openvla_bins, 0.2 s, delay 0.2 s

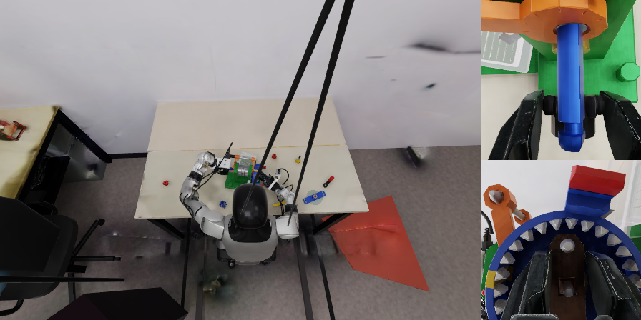R 87 66 1134, -76 -60 26, 4 36 93, 24. L -71 55 1138, 57 38 72, -20 92 -33, 39. Camera 1119, -1 -49 -87

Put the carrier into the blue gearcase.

128 128 129 118 126 130 0 128 128 128 128 128 128 0
